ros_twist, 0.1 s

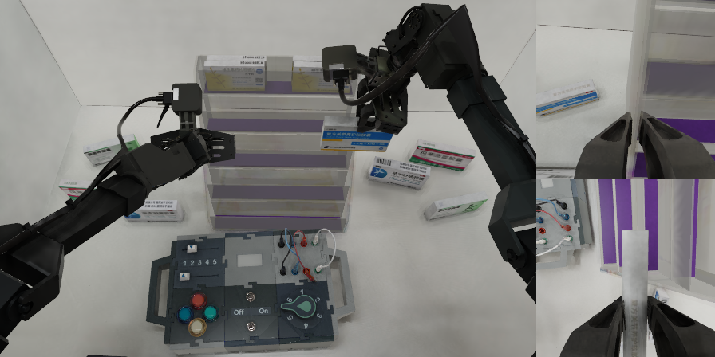R 441 -140 317, -1 24 -97, 100 -2 -2, 17. L 468 154 209, 69 0 -73, 2 -100 1, 4. Camera 14 7 862, 49 2 -87, 3 -100 0

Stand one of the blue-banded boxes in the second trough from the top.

right_twist: {linear: {x: 0.074, y: 0.089, z: 0.068}, angular: {x: 0.02, y: -0.15, z: 0.05}}
right_gripper: {position: 0.012}
left_twist: {linear: {x: 0.000, y: 0.000, z: 0.000}, angular: {x: 0.00, y: 0.00, z: 0.00}}
left_gripper: {position: 0.000}
